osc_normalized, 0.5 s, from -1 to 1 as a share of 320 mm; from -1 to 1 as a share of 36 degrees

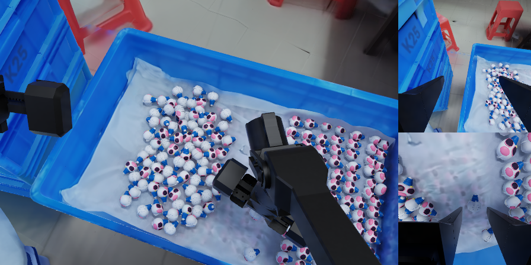R 290 -134 38, -2 0 -100, -44 -90 1, 37. L 358 233 282, 75 1 -66, 1 -100 1, 86. Camera 161 -42 670, 39 7 -92, 17 -99 0

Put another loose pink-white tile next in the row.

[0.000, 0.000, -0.030, 0.000, 0.000, 0.000, 0.13, 0.000, 0.000, 0.000, 0.000, 0.000, 0.000, -1.00]
